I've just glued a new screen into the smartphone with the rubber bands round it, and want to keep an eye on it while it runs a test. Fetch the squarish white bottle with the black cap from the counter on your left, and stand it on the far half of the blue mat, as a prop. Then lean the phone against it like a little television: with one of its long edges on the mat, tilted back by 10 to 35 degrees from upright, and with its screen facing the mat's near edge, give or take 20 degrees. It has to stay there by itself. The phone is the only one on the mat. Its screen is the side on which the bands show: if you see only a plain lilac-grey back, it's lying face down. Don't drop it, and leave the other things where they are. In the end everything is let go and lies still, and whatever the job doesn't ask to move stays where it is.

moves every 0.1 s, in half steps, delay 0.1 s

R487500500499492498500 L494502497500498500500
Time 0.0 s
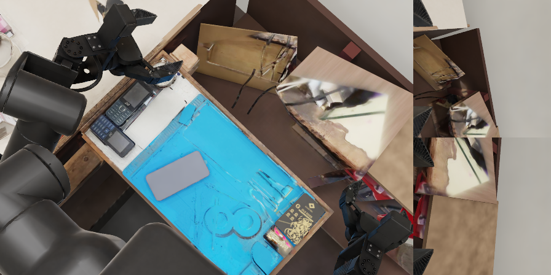C581 R602758258547559566581501441108e517717153 L486724335572557539549499413109e405713244

R474502503496486497500 L486504494500494500500
R444504505493470495500 L469508489498488501500
R418504508492454493500e558470419 L457510484498484501500
R398508505491444491500e573458408 L439514476499476503500
R389512501487436489500 L425518470499472503500e487466396
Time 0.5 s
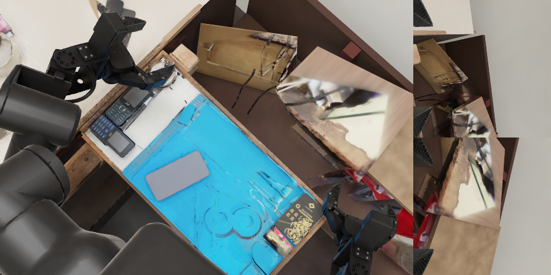C581 R586759260528560575595495469108e526712142 L478726332567557548559498419109e403709232

R380512505487434489500 L417522463496470502500e446434395
R383510506487436489500 L408526463496466505500
R381508507487436489495 L400528463497466506500
R384504508489434488495 L403530459496468505500e412358420
R383504511490434490494 L399536456494468506500e426352435
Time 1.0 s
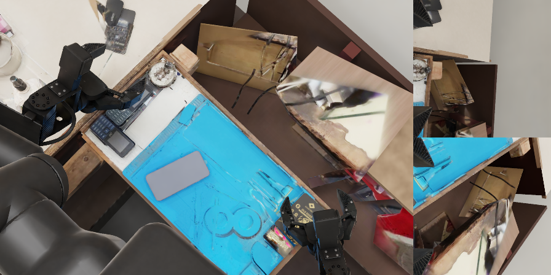C581 R559761261493568573597486522107e543704133 L460729325553557563578497437109e392692211

R386504511490434490500 L400538454492468506500
R388504511490434490500 L408536452493468504500
R389506510491436487500 L412532454493468504500e473384476
R389504512492436489500 L411534453493468504500e479396486
R386504511490436490500 L411532453493470504500
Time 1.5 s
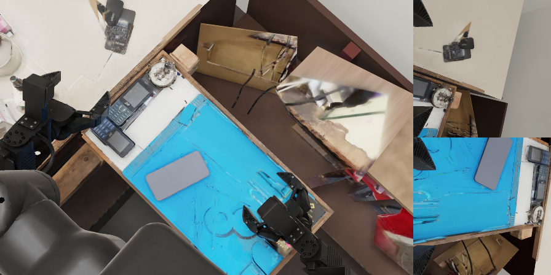C581 R525764262459577548561484577102e559701147 L435735315528560575594498466109e381660200

R389504514492436489495 L411534453492468502500
R385502514492434489495 L411528457495466503500e495440498
R388504515490434490495 L412530454495466503500e493448504
R388504515490436490500 L414530453494468501500
R397512515492436489500 L418528458496470500500
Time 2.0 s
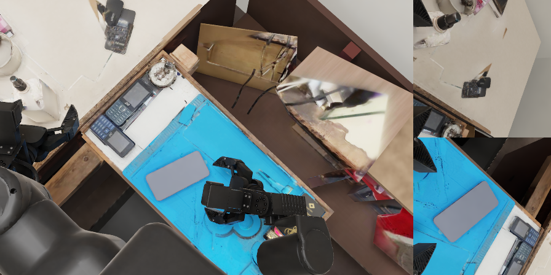C581 R499765263448584515513490599097e561704170 L415741306507562578600499492109e380646198

R400520513492434489500 L420524461496470502500e497478504
R418528512492442489500 L435522467496476502500e490482510
R431530510493448490500 L449518473496482502500
R455524506494464494500 L465512480498486501500
R472516506497476495500 L475508486498490501500e482488521
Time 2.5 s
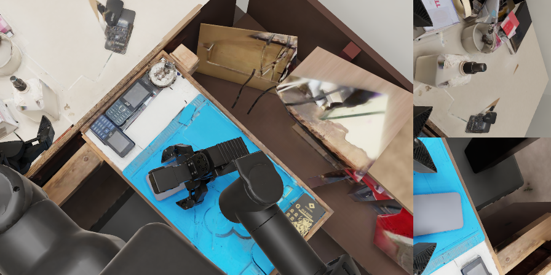C581 R477771264455588483462498592097e553704200 L399745299490564576599499514109e381642197

R490510503498490496500 L487504493e477488528
R496502502 L497504495
L498502496
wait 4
R506506503500500500495 L508508507
R512510505500498500495 L517514516500496500500
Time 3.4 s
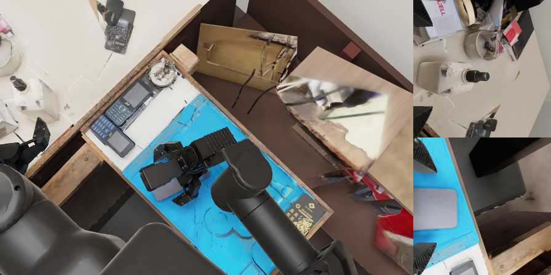C581 R475773265458588479455500589096e549703205 L396746298487564575599500517109e378642201

R521516509500498500495 L525526534e467552545
R525520514 L526536545502496499500e459564563
R520522512 L515544549
R515520510 L505548547
R506518506e499492512 L495540546502500499485e479546550
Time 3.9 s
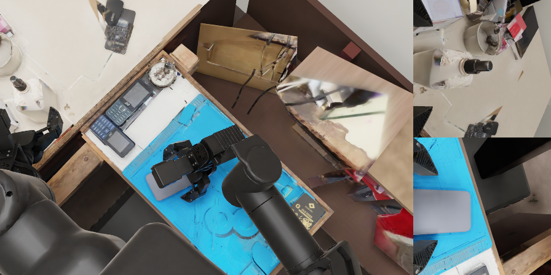C581 R480778267458588478454500589092e550702206 L400755306484565575598500520109e372654210

R500520504e499494512 L494532544502500499485e479534554
R498516501502496499486 L498522530500502500470
R498512501500498500486 L498516522500500500476
R496506502500500500472 L499508514502500499465
R496502502500500500479 L499502510502500499474
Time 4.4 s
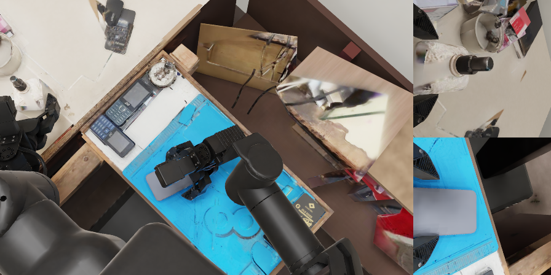C581 R481782267458588478454501589079e550701208 L399762313484565575598500520078e369661218

R495500503501500502477 L500500504500500500473e494498514
R496500502501500502482 L500500504501500502481e492498515
R496500502502500499482 L501500502501502502481
R496500502502500499482 L500500500500500500481
R496500502
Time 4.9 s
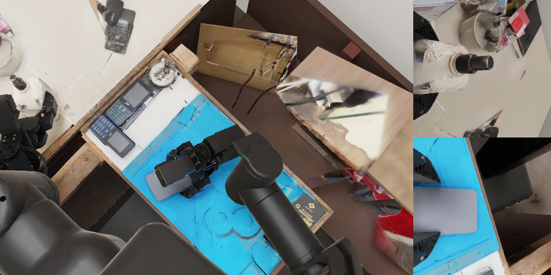C581 R481782267459588478454501589071e550701208 L399762314484564575598500520066e368662220

hold
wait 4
R496494502 L500492500
R496486502 L500486500
R501468497497502504490 L504466503
R507454496495504503490 L507448505
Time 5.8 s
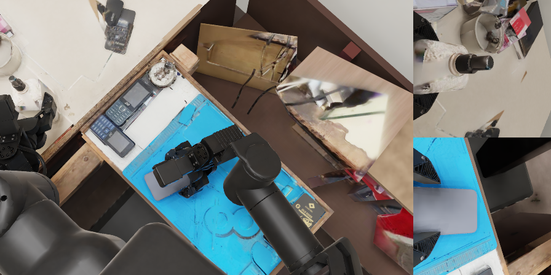C581 R480780267458588478454500589071e550701207 L398761313484565574598500521066e368660220

R520448491486514508490 L532440501
R526446486480524513490 L554440494503504501490
R543456479471534518490 L594448488504514498490
R544460472465540523490 L615462481501520497490
R550462471462544523490e541494453 L631480477501530497490
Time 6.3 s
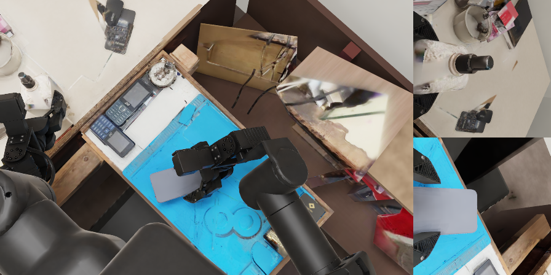C581 R486768263444578473472513595071e556700201 L411749310487565575599502516066e367655221

R550460471462544523490e542490452 L636488479503538496490e500532516
R555460475461542521490 L636494474501542497490e500538521
R554460473462542523490 L638492478503542496490
R550460471463542524490 L641492479503542496490
R550460471462544523490 L640492477502542495490
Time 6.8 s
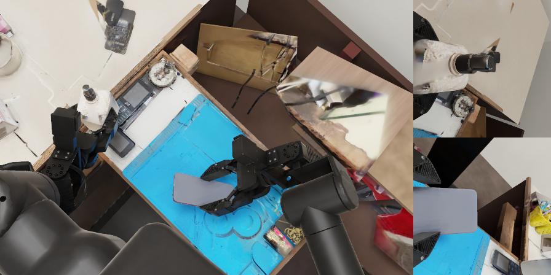C581 R499758256420554476504544590071e564700188 L443748303513566574598502481066e367663228

R550460471462544523490 L641490479502544495490
R551460473463544524490 L641488479503544496490
R551462473462544523490e523486438 L642486481504542495490e531584549
R551462473462542523490e520484437 L642486481503542494490e543588547
R555462471462542523490 L634490483503536494490
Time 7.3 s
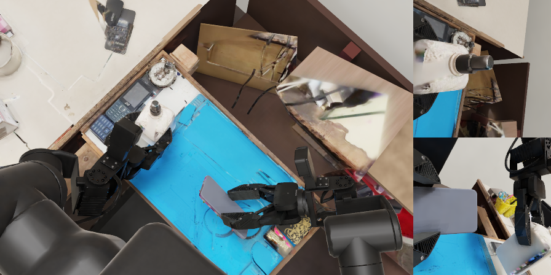C581 R511748249405530497522575562071e569698172 L477749295540566563584501445066e371681242

R551462473462544523490 L626492485504530495490
R548464474466540521490 L609506487503518496490
R544466476470536521490 L596512492502508495490
R533476482479526516490 L576518493
R523484488487516509490 L561520495
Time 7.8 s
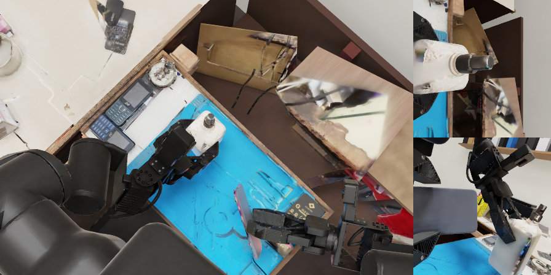C581 R523740242404515525522594526071e570696157 L504753290552566554572500431066e386701248

R510490497494508506490 L538524498
R504494500 L523526501
R500496500 L513522502
R500496500 L508516502
R501496502 L506510503
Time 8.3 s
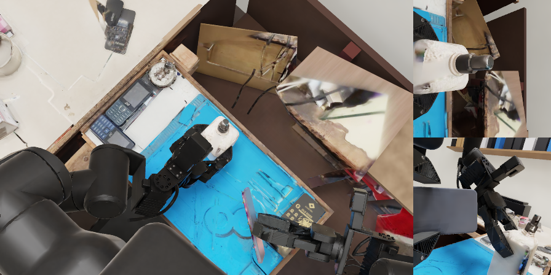C581 R524739242405514528521595522071e570696155 L509760289552565554572500431066e392706247

R501496502 L506506506e504502491
R501494502 L507500505
R501494502 L504500503
R501496502
R501496502e507492501
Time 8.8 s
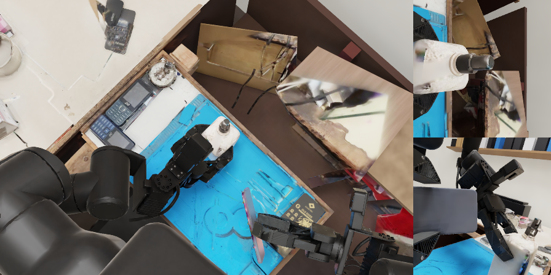C581 R524739242405514528521595522071e570696155 L509761289553565555572500431066e393706246

R501496502e507492501
R504496500
R503496501
R501496502
R502496504
R501496502
R501494502
R501494502
R501496502
R501496502
R501496502
R501494502
R501494502
R501496502
R501496502
R501496502
R501496502
R501496502
R501496502
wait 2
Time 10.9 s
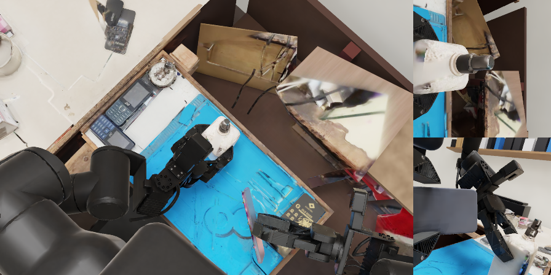C581 R524739242405514528520595522071e571695155 L509761289553565555572500431066e393706246

hold
hold
L501500502500500500514
L501500502500500500507
L501498502502502499520
L501498502502502499516
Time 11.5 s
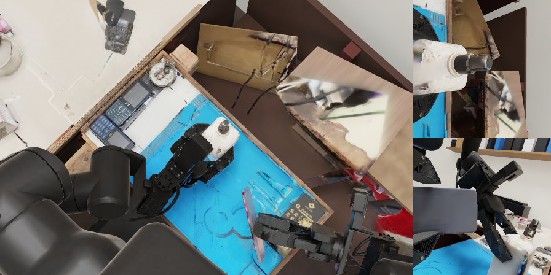C581 R524739242405514528520595522071e571695155 L510761289553564555572500430076e392705248

L498480496503512501526
L495462491504522503519
L494436492509540504517
L492422489512554505509
L492422493514560506500
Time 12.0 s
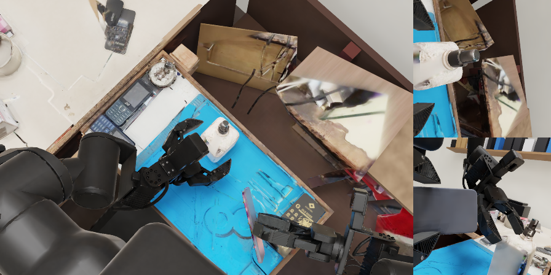C581 R524738242405514528520595522071e571695155 L509753287563564544555504416103e387699258

L493432490513560507500
L494436492514560506492
L494438494516562505492
L500450487514562506486
L505458479513560507489e516404585
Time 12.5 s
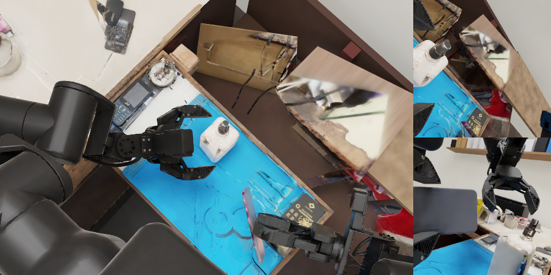C581 R524738242405514528520595522071e571695155 L507737283575565511501515401100e380676287

L512468471514560506484e530434568
L520474466516562505489
L522480465514560504484
L527478470514558504488
L528478467512558505483
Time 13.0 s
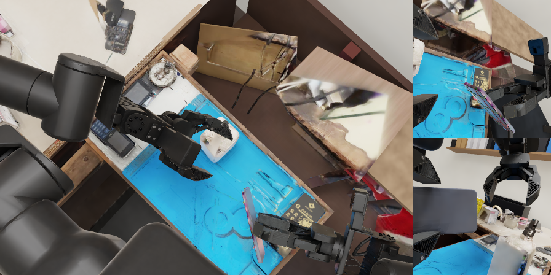C581 R524738242405514528520595522071e571695155 L510731273567571476447523418079e387667301

L530476463511560503487
L530478463513560502483
L528480464513560502488
L528484464511554503483
L528492467511548503488
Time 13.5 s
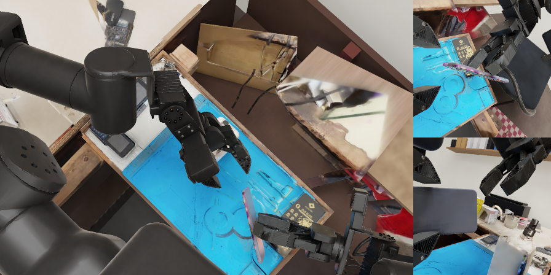C581 R524738242405514528520595522071e571695155 L515727262543577452411525461057e403681305

L526510468507532501484
L525528471504518500489
L519540467501508502485
L517544468500502500489
L514536475500500500478
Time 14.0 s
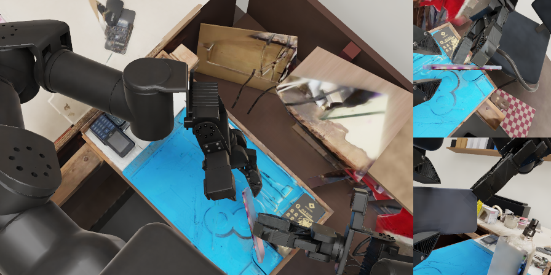C581 R524738242405514528520595522071e571695155 L521732254532580449405526481036e418689307

L507530480499500503482
L506516490498500501472
L503508496500500500480
L499504498500500500489
L499504498500500500493
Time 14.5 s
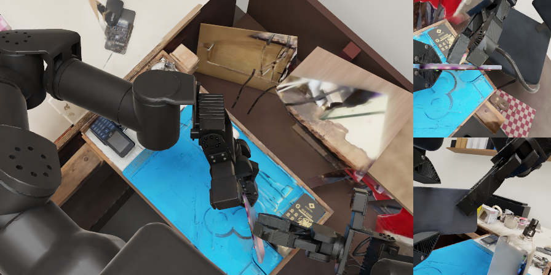C581 R524738242405514528520595522071e571695155 L523736251531580448405525481008e420692305

L499502498500500500493
L499502498500500500493
Le498508492
hold
hold
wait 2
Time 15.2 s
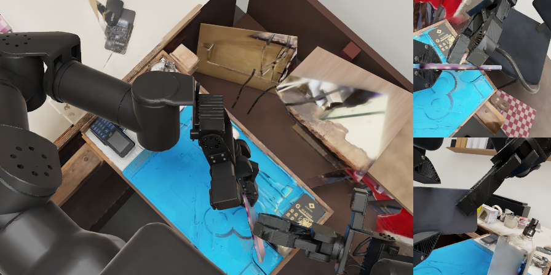C581 R524739242405514528520595522071e571695155 L523736251532580448405525481008e420693304

R500500500500500500514
R500500500500500500507
R504500498500500500516
R505500497499500498512
R523500492500500496514 L499502503498498501493
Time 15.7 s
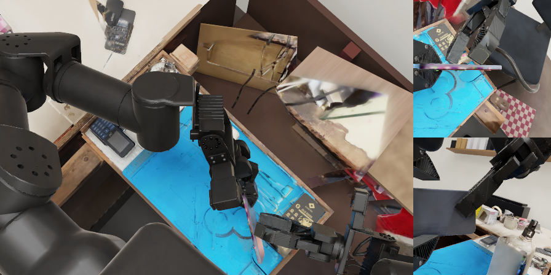C581 R524738242405513528520595523085e571694153 L523737250531580448405525481008e418692304

R539498488500502496509 L496502505
R558502480503510485505 L471508518493488508493
R566508476504516473500 L448514530485480515493
R568508470505522463500 L420524545478470523493
R562510471508524460500 L401528556474462528493
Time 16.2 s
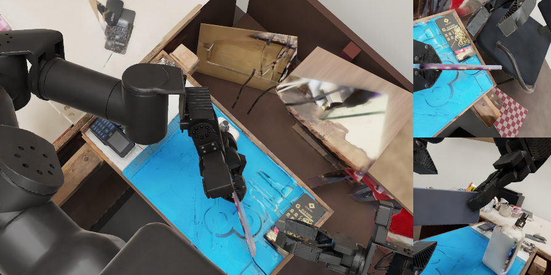C581 R536738239410526536535590524094e573688147 L515739254530577444406515470008e411688304

R545510474504518470500 L390532561471460531493
R526508477501512481500 L388534562471460531493
R511506487500506491500 L401546569475462529493
R504506491 L412554568477466528493e460446492
R500506496 L448572571480472522493e487512484
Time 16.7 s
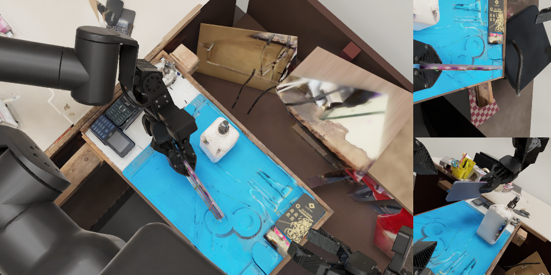C581 R545739235422540548555581522094e572680133 L489748269532569435422480441008e391672303

R500504496 L477588571484478517493
R501504497 L501582561490484510493
R501504497 L512570552494490506493
R501504497 L517548536496494502493
R501504497 L518534525
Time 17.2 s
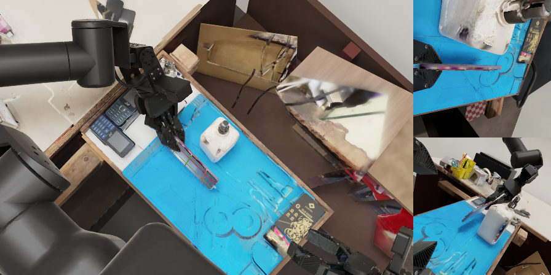C581 R545739235422540548555581522094e572680133 L485767283533566432435464433008e394682299

R501504497 L513520516
R501504497 L510512510
R501504497 L506504506
L504500503
hold
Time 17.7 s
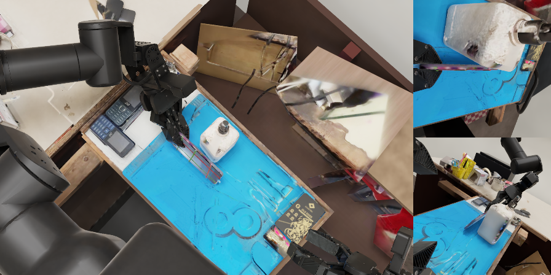C581 R545739235422540548555581522094e572680133 L487771286534566432435464433008e397686298

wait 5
L502502504
L506504506
L506504508
L506506506
L506508506
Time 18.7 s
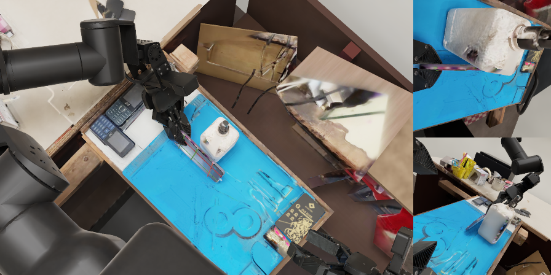C581 R545739235422541548555581521094e572680133 L488772287534566433435464433008e399687298

L504508503
L501508502
L500510500
L500510500
L500500500
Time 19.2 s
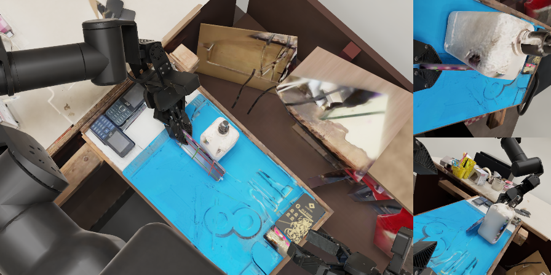C581 R545739235422541548555581521094e572680133 L489773288534565432435464433008e400689298

hold
L500498500
L497500499
hold
L499500498499500498514
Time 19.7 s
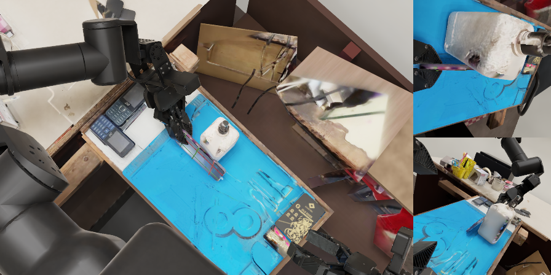C581 R545739235422541548555581521094e572680133 L489773288534566432435464433008e400689298

L500500500499500498509
L498500501498500501516
L498500501498500501510
L497496506500500500514
L496494509500500500510
